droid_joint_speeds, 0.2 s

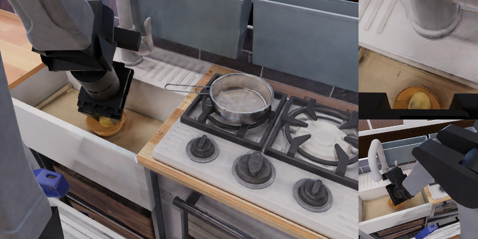R joints 29 112 45 11 -4 13, 312 198 -77, 45 33 -83, 35 -92 -18, 27. Camera 11 -155 351, 61 37 -70, 50 -87 -3

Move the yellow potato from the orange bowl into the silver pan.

[-0.02, -0.05, 0.01, -0.01, -0.01, 0.02, 0.71]
